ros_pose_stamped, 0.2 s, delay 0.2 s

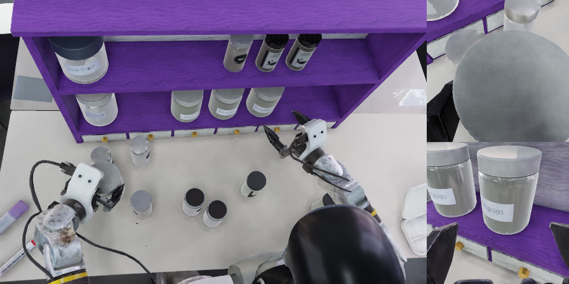R 370 -106 112, 88 42 -21, 43 -90 1, 80. L 264 297 93, 69 -44 -58, -54 -84 1, 70. Camera 13 201 859, 38 -17 -91, -12 -98 13
right_pose: {position: {x: 0.3700, y: -0.1062, z: 0.1121}, orientation: {x: -0.758, y: -0.175, z: -0.613, w: 0.138}}
right_gripper: {position: 0.0804}
left_pose: {position: {x: 0.2639, y: 0.2974, z: 0.0927}, orientation: {x: 0.853, y: -0.247, z: 0.440, w: 0.130}}
left_gripper: {position: 0.0703}

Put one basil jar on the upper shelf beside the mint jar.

right_pose: {position: {x: 0.3065, y: -0.0949, z: 0.1201}, orientation: {x: -0.711, y: -0.252, z: -0.619, w: 0.219}}
right_gripper: {position: 0.0812}
left_pose: {position: {x: 0.2640, y: 0.2974, z: 0.0927}, orientation: {x: 0.853, y: -0.247, z: 0.441, w: 0.130}}
left_gripper: {position: 0.0646}
